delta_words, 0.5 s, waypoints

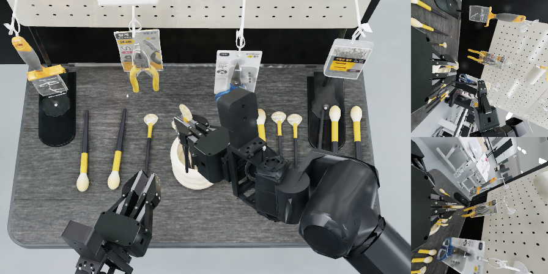R -33 854 382, -61 45 65, 78 22 58, 7. L -101 940 313, 37 4 93, 89 -29 -34, 18. Camera 1143, 0 92 39, 100 0 0

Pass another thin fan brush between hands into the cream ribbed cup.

R right 14 down 20 away 19 tipaway 13 cw 6 tipright 3 close 7 L left 27 down 52 away 49 tipnear 19 ccw 5 tipleft 11 open 1
